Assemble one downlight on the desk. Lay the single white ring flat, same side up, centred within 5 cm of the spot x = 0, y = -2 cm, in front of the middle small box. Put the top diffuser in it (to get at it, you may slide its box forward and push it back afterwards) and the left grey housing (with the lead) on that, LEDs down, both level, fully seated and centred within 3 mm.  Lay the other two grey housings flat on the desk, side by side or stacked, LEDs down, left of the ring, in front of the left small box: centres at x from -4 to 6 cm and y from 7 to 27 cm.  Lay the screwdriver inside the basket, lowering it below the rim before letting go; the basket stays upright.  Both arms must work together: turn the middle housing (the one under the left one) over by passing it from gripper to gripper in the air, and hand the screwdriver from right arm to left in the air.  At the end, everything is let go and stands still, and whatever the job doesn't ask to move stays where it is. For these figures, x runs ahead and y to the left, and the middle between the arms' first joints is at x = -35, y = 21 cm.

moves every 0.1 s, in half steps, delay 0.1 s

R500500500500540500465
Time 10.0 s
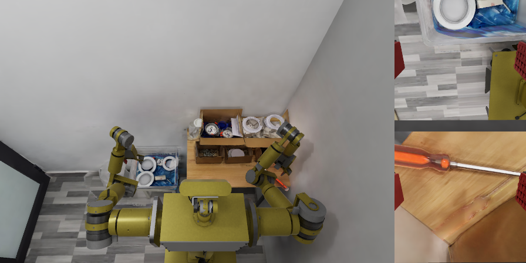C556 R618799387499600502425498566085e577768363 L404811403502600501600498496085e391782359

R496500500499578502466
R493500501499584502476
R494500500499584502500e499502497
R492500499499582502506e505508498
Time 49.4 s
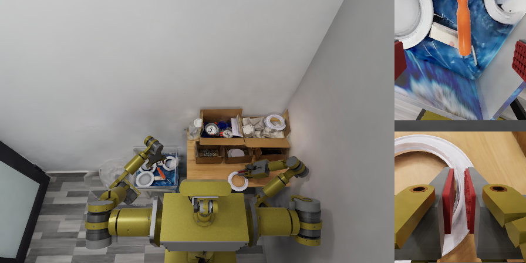C556 R567812387441579519530500595008e581795334 L431864423500600500586500551083e395786357

R503506499
R502504501
R500504500
R500506500e531516487
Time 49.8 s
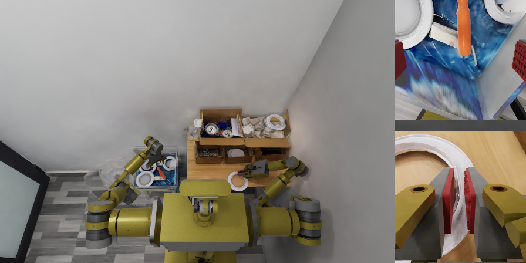C556 R568813387441579519530500595008e585797332 L431864423500600500586500551083e395786357

R500500500
R500500500
hold
R500498500
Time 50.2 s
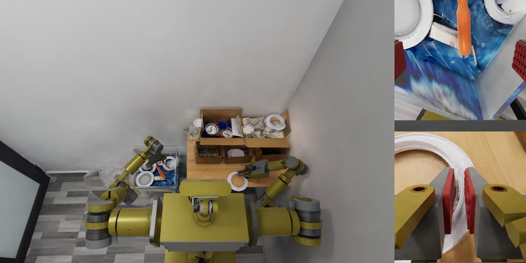C556 R568813387441579519530500595008e588799331 L431864423500600500586500551083e395786357

R500496500
hold
hold
hold
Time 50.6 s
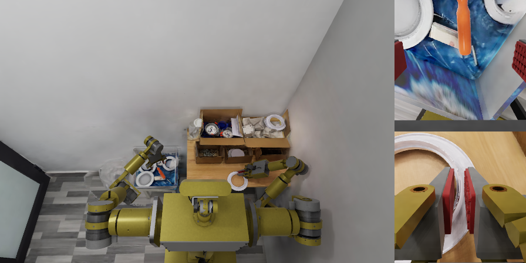C556 R568813388441579519530500595008e588798331 L431864423500600500586500551083e395786357

R500500500500502500515
R500500500500502500515
R501500498500500500512
hold
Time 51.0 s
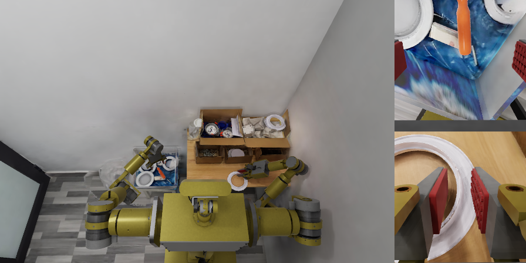C556 R567813388442579519531500595020e588798331 L431864423500600500586500551083e395786357

hold
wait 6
R498494504498502499500e498498506
R494480510496510498500e494490519
R488462519493518497500e490482535
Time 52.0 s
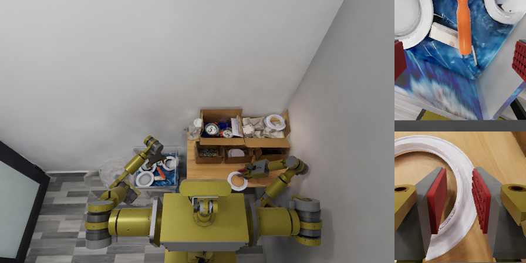C556 R567812388442579519533501594021e588797333 L431864423500600500586500551083e395786357

R484446524490524494500e486472548
R483434525492530494500e484464554
R483428525493534495500e482460553
R484430522495536496500e480458552
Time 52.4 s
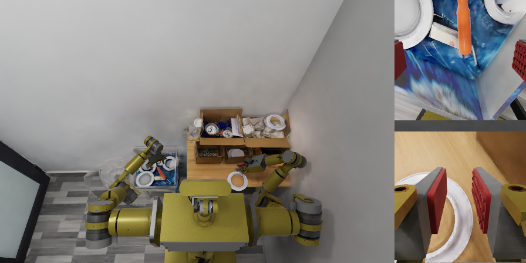C556 R564800392450583524552507585021e585792342 L431864423500600500586500551083e395786357

R486436518497532497500e484462543
R490450513498526499500e490468535
R496468509500516500500e494482519
R498488504e497492507
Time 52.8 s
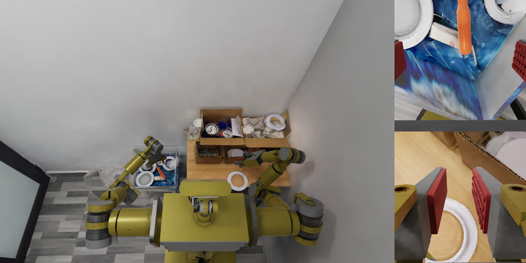C556 R562789395457585532570509571021e582784351 L431864423500600500586500551083e395786357

hold
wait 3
R499500502e500500500
R493498506496504498500e498496504
R485496509492512499500e494490508
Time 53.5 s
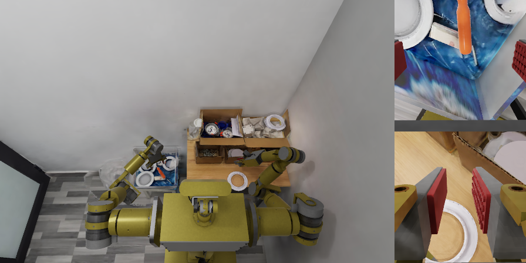C556 R561788396458585532572509569021e582783352 L431864423500600500586500551083e395786357

R479496513490516498500e492488510
R475496518488520497500e490484513
R474496520487526495500e489480517
R474496522486530492500e490476520
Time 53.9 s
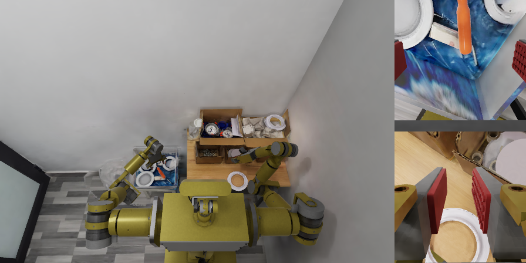C556 R557787399465588530581513557021e580780354 L431864423500600500586500551083e395786357

R475496524489532489500e490474520
R478498526490534487500e488474519
R483496525492536488500e488474519
R487496525496536488500e491476516
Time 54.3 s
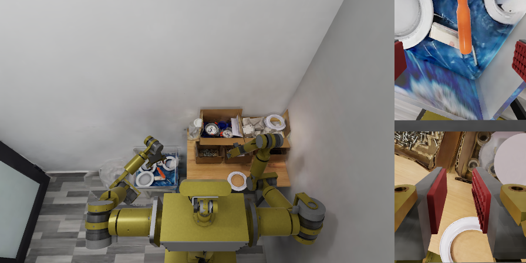C556 R552786404480593530594510531021e577775358 L431864423500600500586500551083e395786357

R492496525501534487500e492480514
R494496524503532488500e493482512
R496496520504526491500e494484510
R500496515503518493500e495488507
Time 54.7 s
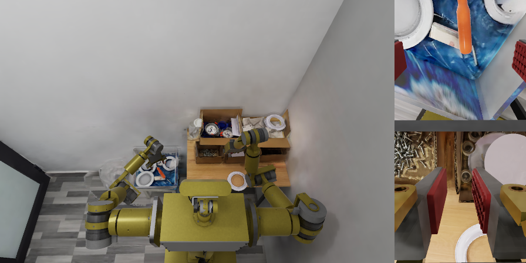C556 R550786409496594533600502506021e576771361 L431864423500600500586500551083e395786357

R501498509502512496500e498492506
Re499498502
hold
hold
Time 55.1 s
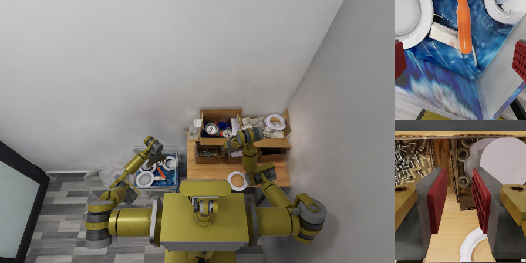C556 R550785411501594534600500498021e575770362 L431864423500600500586500551083e395786357

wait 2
R500518506e499514491
R496554520e499536471
R497562518e499540467
R498532504e499520482
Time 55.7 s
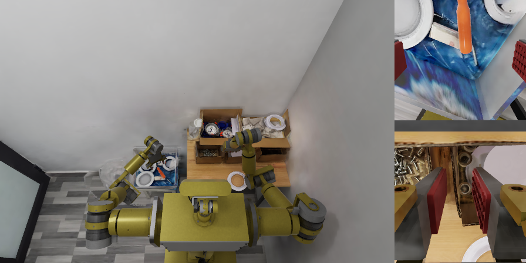C556 R550792414501594535600500498021e575774359 L431864423500600500586500551083e395786357

R498506499
hold
hold
hold
R500500500500500500490
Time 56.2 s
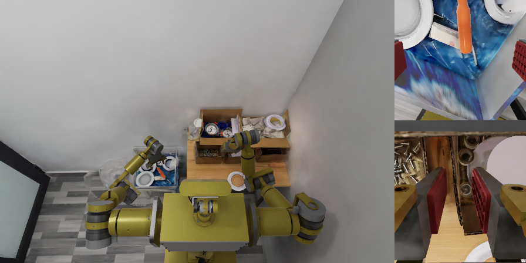C556 R549795414501594534600500498021e575776357 L431864423500600500586500551083e395786357

R500500500500500500490
R500500500500500500486
R500500500500500500491
R500500500500500500495
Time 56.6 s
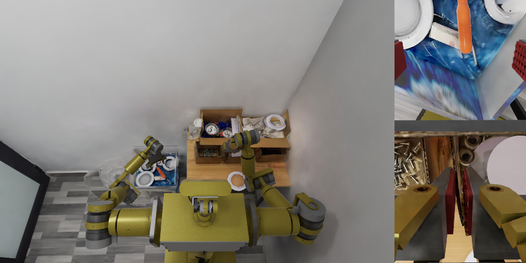C556 R549795414501594534600500498004e575776357 L431864423500600500586500551083e395786357

hold
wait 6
R500500474501498498498e487508484
R498498421e462522452
R496498412e456522445
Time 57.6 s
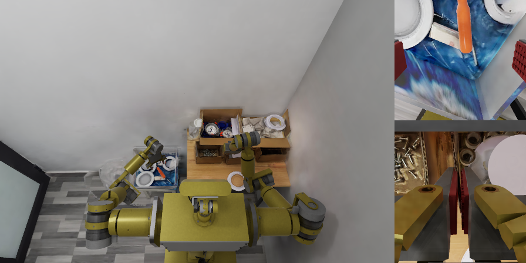C556 R550794409502594535600499499002e573777355 L431864423500600500586500551083e395786357

R494500456e478510474
R495500491
hold
hold
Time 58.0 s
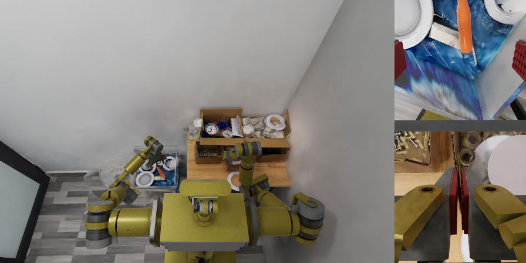C556 R549794400501594534600499499002e568780349 L431864423500600500586500551083e395786357

hold
R500500500499502502520
R500500500499502502520
R500500500500500500517
hold
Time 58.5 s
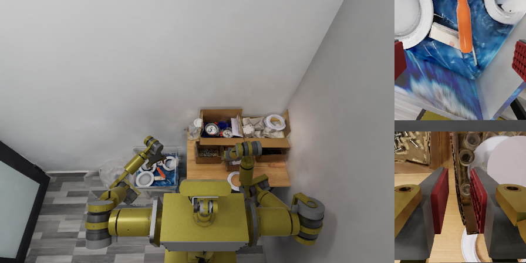C556 R549794400501594534600499498019e568779349 L431864423500600500586500551083e395786357

hold
hold
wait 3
R500460500500500500539
R500420500500500500539
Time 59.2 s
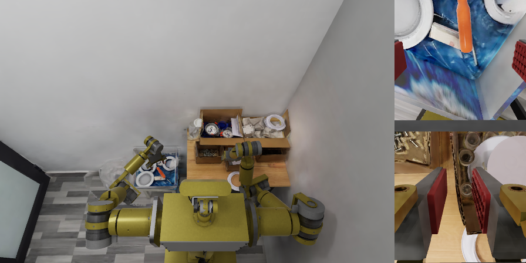C556 R549793400501594534600499498026e568778350 L431864423500600500586500551083e395786357

R498444504502500501528
R498484504502500501509
hold
hold
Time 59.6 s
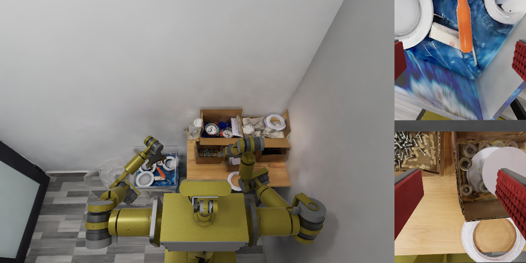C556 R549784401501594535600500498059e568772356 L431864423500600500586500551083e395786357

R509500504e514502508
R537504515e547506528
R568506524e582510543
R588504523503502499500e602508547
R587502519e599504539
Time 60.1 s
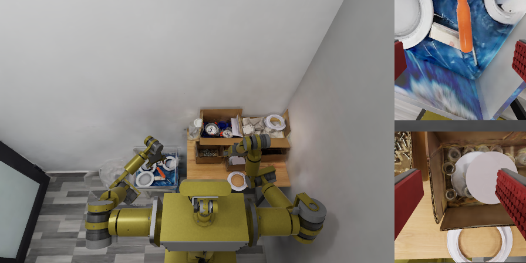C556 R558785403500594534600500499059e577773361 L431864423500600500586500551083e395786357

R561502510e566502523
R526502504e527500509
R506500502
hold
